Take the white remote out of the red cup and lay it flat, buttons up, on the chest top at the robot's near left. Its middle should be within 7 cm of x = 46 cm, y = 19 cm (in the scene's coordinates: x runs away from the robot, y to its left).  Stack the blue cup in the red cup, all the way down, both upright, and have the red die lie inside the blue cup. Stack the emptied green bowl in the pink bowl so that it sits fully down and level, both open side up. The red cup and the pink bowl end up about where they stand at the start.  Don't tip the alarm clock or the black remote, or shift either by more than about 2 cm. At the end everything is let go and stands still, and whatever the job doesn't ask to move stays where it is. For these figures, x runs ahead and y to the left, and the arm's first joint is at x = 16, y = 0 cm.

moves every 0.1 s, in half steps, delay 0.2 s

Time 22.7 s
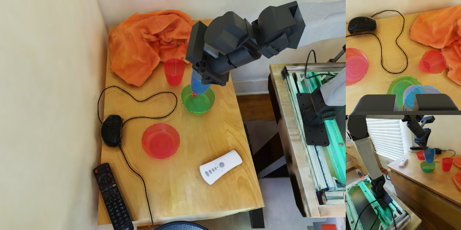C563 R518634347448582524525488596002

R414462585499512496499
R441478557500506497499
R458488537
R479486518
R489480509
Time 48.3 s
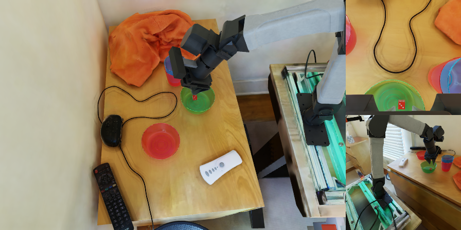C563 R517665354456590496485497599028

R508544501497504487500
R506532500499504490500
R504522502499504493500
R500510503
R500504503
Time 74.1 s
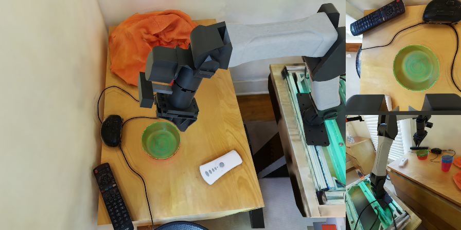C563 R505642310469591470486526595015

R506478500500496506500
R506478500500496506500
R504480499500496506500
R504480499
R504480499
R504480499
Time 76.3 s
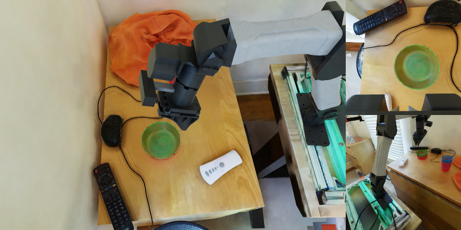C563 R506639310468590470484526595015

hold
hold
hold
hold
hold
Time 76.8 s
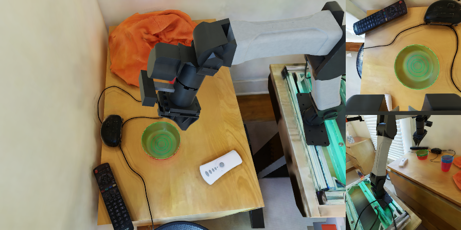C563 R506639310468590470484526595015

done
